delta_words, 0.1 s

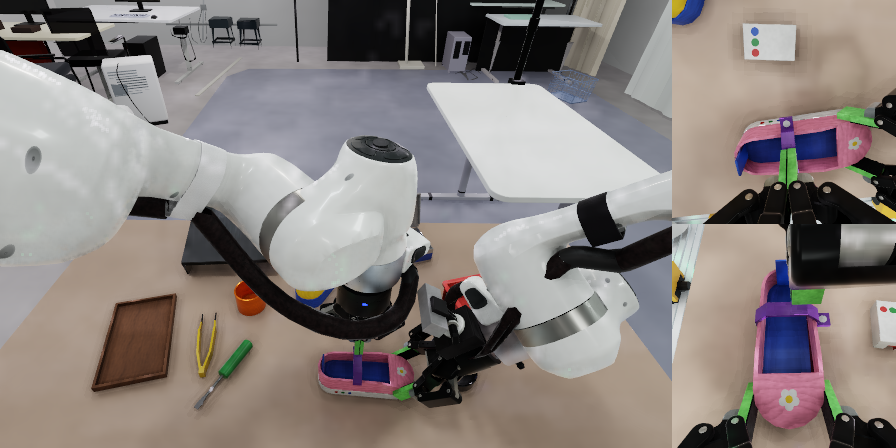R 111 576 334, -72 70 4, 4 -1 100, 59. L 42 516 350, -1 100 2, 100 1 -5, 0. Camera 599, 1 61 79, 100 -1 0

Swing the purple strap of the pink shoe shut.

R right 0 tipaway 0 close 34 L up 1 tipaway 0 close 1
